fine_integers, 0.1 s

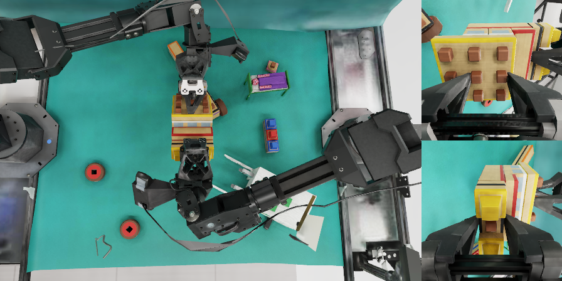R -46 -4 173, 72 7 -69, 70 -1 72, 31. L 64 2 176, -70 0 -72, -72 -3 70, 45. Camera -145 -12 826, 18 -5 -98, 0 -100 5
-4636,-380,17334,17508,17888,8110,3077,6391,187,17585,18043,-17460,-7338,4538

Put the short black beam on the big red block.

-4553,-378,17194,17539,17856,8033,0,5846,78,17783,17843,-17506,-7388,0
